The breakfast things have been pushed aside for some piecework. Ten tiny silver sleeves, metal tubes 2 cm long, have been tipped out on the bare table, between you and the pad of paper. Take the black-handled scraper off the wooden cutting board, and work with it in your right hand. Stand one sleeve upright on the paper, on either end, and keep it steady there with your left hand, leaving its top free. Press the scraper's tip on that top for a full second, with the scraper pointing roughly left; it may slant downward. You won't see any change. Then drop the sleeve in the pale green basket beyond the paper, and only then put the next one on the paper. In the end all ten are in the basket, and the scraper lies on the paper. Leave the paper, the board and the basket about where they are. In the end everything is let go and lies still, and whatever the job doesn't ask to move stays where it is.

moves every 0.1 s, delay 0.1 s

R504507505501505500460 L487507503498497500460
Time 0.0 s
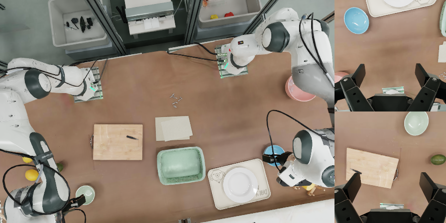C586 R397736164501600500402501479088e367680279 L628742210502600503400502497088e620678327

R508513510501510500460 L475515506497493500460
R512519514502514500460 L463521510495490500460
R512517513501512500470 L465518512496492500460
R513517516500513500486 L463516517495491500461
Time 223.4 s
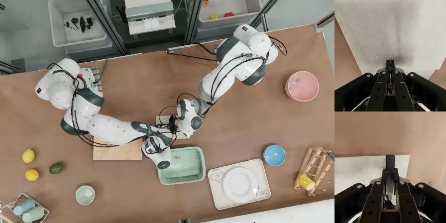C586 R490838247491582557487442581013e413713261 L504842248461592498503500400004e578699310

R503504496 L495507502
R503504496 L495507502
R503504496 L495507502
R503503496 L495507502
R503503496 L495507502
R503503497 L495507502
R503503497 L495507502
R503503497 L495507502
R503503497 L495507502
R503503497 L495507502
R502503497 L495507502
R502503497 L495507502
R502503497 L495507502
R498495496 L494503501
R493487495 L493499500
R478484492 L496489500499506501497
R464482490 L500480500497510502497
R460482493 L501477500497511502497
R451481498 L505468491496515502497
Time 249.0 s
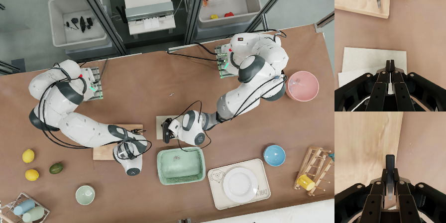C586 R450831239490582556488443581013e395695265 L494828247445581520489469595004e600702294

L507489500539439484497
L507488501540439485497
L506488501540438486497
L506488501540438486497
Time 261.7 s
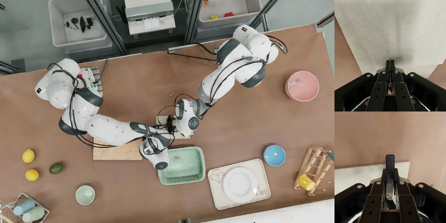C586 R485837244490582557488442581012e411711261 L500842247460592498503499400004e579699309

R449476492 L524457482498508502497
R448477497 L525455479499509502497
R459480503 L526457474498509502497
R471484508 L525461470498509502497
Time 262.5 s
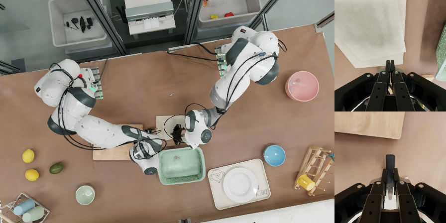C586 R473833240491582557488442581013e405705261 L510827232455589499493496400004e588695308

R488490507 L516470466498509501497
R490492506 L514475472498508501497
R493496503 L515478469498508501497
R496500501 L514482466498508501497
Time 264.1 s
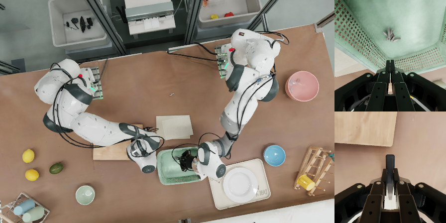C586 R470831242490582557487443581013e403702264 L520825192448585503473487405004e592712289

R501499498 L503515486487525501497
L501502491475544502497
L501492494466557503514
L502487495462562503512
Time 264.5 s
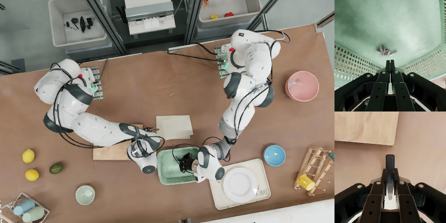C586 R470831242490582556487443581013e403702264 L520832190447585505449473418004e593718284

L501473499467548505512
L499461503473534507500
L501463505482520505500
L502460517483516506500
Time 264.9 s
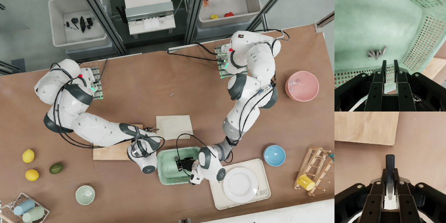C586 R470831241490582556487443581013e403702263 L517828189442582503424448462016e597717283

L502460527482515507500
L500465539480515508500
L502471548478514508500
L504477555477513507500
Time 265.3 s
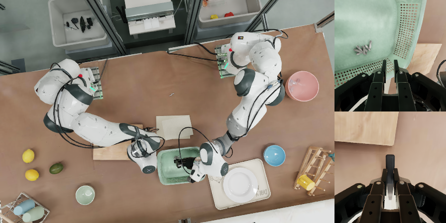C586 R470831242490582556487443581013e403702263 L514819192435576497426435484016e602711286

L506482559476513505500
L508485561477512503500
L510487561478511502500
L511488553482509501500e527474521
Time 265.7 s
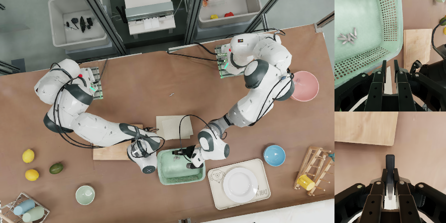C586 R470831242490582557487443581013e403702263 L511816208426566487433427511016e609702292

L513491551484507499500e526478520
L513492550486506499500
L513494552486506499500
L512494543489505499500
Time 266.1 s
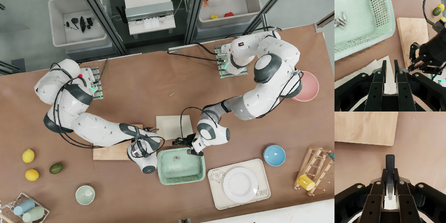C586 R470831242490582557487443581013e403702263 L512815221424563482435428524016e615698294

L512495543489505498500
L512495543489504498500
L512495547488504498500
L512494540489504498500
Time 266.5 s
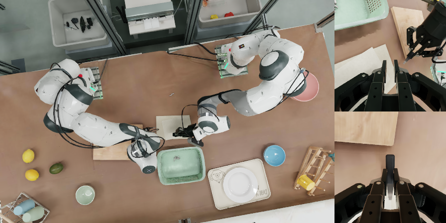C586 R470831242490582557487443581013e403702263 L512817235423560479437430533016e619696297

L512492541488504498500
L512491542487504499500
L512492546486503499500
L513493537488503499500
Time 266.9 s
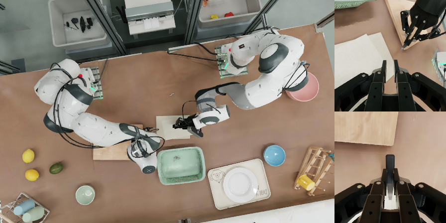C586 R470831242490582557487443581013e403702263 L512817246422558477438432539016e617692302

L513494538487503498500
L513493539486502498500e474471557
L512494543485502498500e473472560
L512493536487502498500
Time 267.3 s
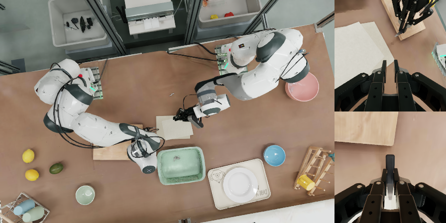C586 R470831242490582557487443581013e403702263 L513819260421555473439436547016e612686311

L513493536486503498500
L513493536484504498500
L513495540482505498500
L512495532485504498500
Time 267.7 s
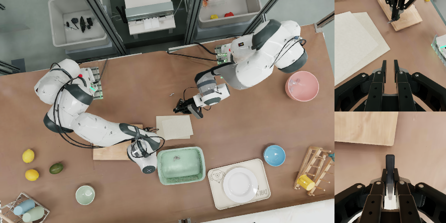C586 R470831242490582557487443581013e403702263 L514819273421553471441442556016e608682320

L511499533482507497500
L510501534479510495500
L508501527482509496500
L507504528481512495500
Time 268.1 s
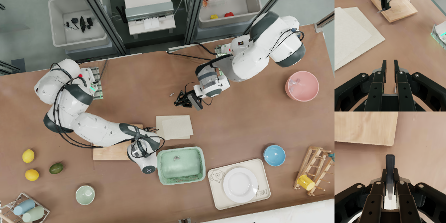C586 R470831242490582557487443581013e403702263 L515822284420552470444453568016e605680324

L507505527479514495500
L506509527477516494500
L505513528478518494500
L504516527478518494500
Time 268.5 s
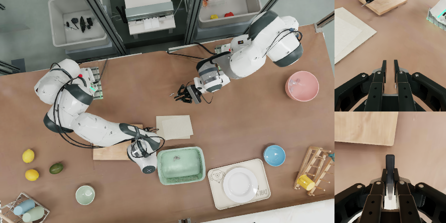C586 R470831242490582557487443581013e403702263 L516826292419552473453470583016e602681325

L502516528478520494500e443503556
L499509523480517496500e449502556
L497508524479519497500e443505566
L496507524477520498500e440509574
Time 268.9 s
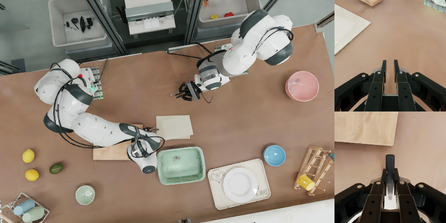C586 R470831242490582557487443581013e403702263 L518832296420555476459479588016e594682328

L496506523477520499500e440512578
L495505521477519500500e442514579
L494504516479517501500e443517577
L493502510481514502500e447519575
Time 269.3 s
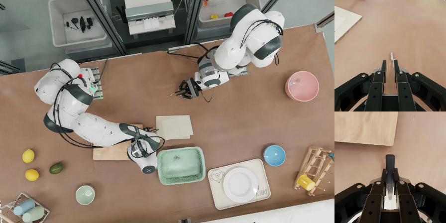C586 R470831242490582557487443581013e403702263 L519837301420556479466487593016e584684337

L492499506483512503500e451521571
L491498503486509504500e457522565
L492499502490507505500e463522556
L495501503495504504500
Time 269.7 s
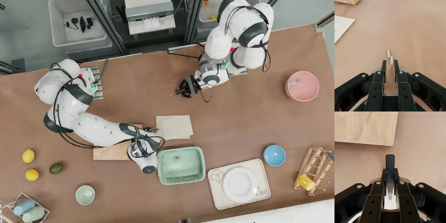C586 R470831242490582557487443581013e403702263 L517838303417552479475500597016e574688349

L500502501499502503500
L501498498
L499493496501498504500
L497490498502498504500
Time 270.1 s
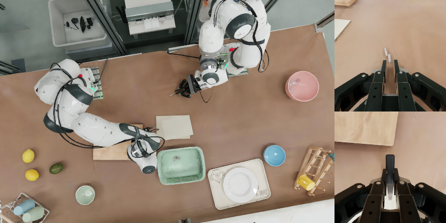C586 R470831242490582557487443581013e403702263 L518841303417552480478502597016e568693357

L496490500502498504500
L497492501502499503500e504497502
L498493502
L499495504
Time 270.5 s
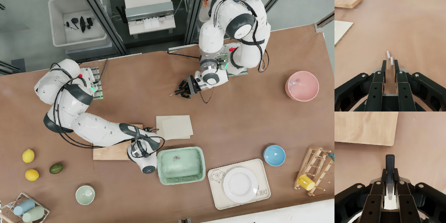C586 R470831242490582557487443581013e403702263 L517839302416550479476501597016e568693357

L500497505
L501498504
L502498503
L503498501
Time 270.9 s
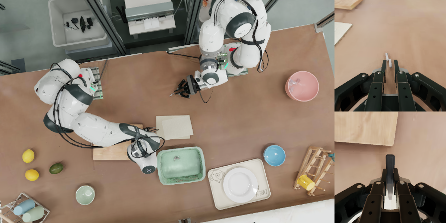C586 R470831242490582557487443581013e403702263 L516839303416550480477500597016e568693358

L503498501
L502499501
hold
hold
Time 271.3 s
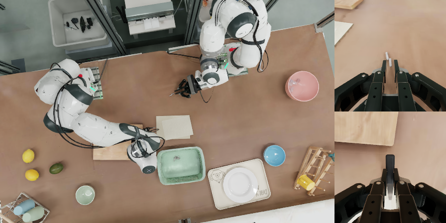C586 R470831242490582557487443581013e403702263 L517838303416550480476499597016e569692357

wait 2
L494502498
L490504497
L490505497
L487507496
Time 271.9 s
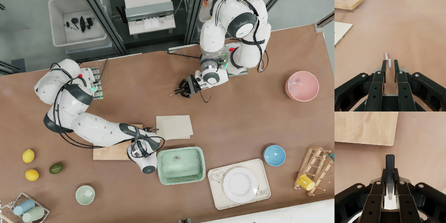C586 R470831242490582557487443581013e403702263 L516838303416549480476499597016e569692357

L487509496
L486511495e490507491
L489512493e490508489
L492513491
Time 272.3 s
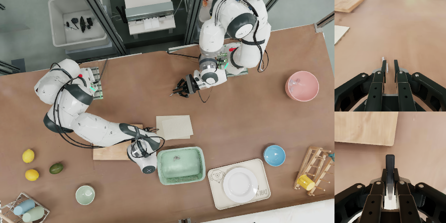C586 R470831242490582557487443581013e403702263 L513838304415548481477498597016e568692356

L495514490498499498500
L496515493498499497500
L497516494499499497500
L497513493e490508491
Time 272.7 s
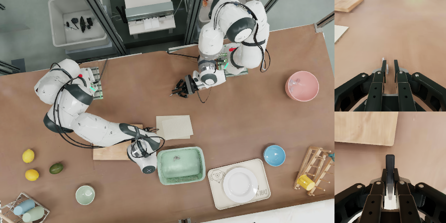C586 R470831242490582557487443581013e403702263 L512840303415549481477499597016e568693353

L497510493e491507497
L497509496
L498510497
L498510497
L498510497
L499510496
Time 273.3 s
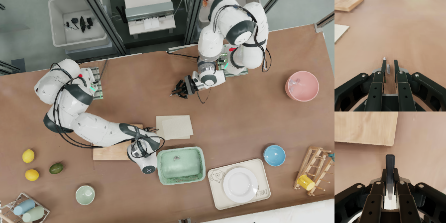C586 R470831242490582556487443581013e403702263 L512840303415549480477499597016e567693351

L499508495
L500507495
L501505496
L501503497
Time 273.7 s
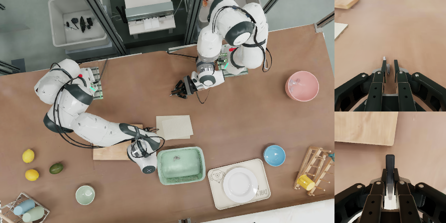C586 R470831242490582556487443581013e403702263 L511842302416550480477500597016e566694351

L501501498
L500499498
L500498498
L500498498
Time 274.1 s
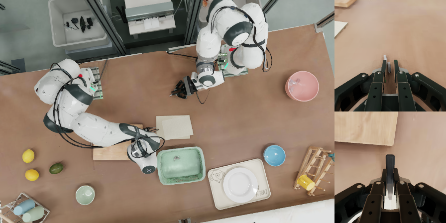C586 R470831242490582557487443581013e403702263 L511842302416551480477500597016e565694351

L500498498
L500498498
L500498498
L500498498
L500498498
L500498498
L500498498
L500498498
L500498498
L500498498
L500500498
L500501498
L500501498500499501484
L500501498500499501484
L501501498500499501486
L500501498
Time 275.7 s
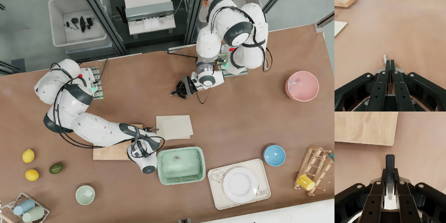C586 R470831242490582557487443581013e403702263 L511843302416551480477500597004e565694350

L500501498
L501501498
L501501498
L501501498
